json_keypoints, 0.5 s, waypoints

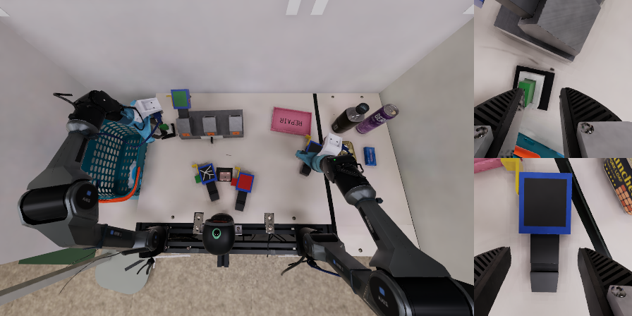R 284 -320 60, 32 -14 -93, -42 -91 -1, 69. L 412 285 93, 21 -26 -94, -89 -45 -7, 34. Camera 111 -27 698, 28 1 -96, 1 -100 -1
{"right": {"points": [244.7, -302.4, 171.9, 302.4, -279.5, 60.1, 264.9, -360.0, 59.5]}, "left": {"points": [386.9, 316.7, 205.8, 387.3, 273.2, 90.8, 435.8, 297.7, 94.5]}}

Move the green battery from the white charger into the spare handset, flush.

{"right": {"points": [244.7, -302.5, 172.0, 302.2, -280.0, 60.1, 265.2, -359.5, 59.5]}, "left": {"points": [407.3, 341.3, 200.6, 409.4, 298.2, 85.5, 460.7, 312.4, 93.7]}}
